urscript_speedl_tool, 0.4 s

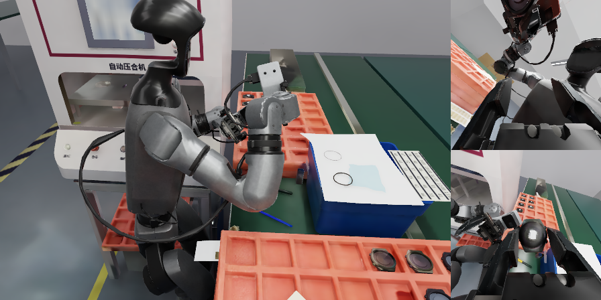R 113 319 696, 3 36 93, 97 -24 6, 44. L 23 371 680, 7 -55 -83, -58 -70 41, 62. Camera 606, 0 55 83, 100 0 0

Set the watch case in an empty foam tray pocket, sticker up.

speedl(in_tool([-0.037, -0.005, 0.037, 0.00, -0.18, 0.14]), a=5) # right
rq_move(167) # right
speedl(in_tool([-0.036, 0.001, -0.017, 0.10, -0.01, 0.00]), a=5) # left
rq_move(56) # left
